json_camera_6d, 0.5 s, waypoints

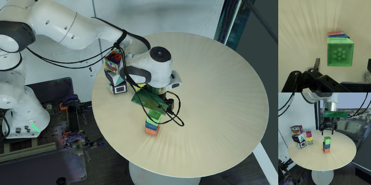R 68 71 1205, 0 58 82, -89 -38 26, 88. Camera 1216, 0 -58 -81
{"arm": {"position": [0.068, 0.071, 1.205], "rotation": [-0.459, 0.726, -0.512, -0.888, -0.376, 0.263], "gripper": 0.088}}

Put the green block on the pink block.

{"arm": {"position": [0.068, 0.102, 1.247], "rotation": [-0.452, 0.729, -0.515, -0.892, -0.371, 0.258], "gripper": 0.088}}
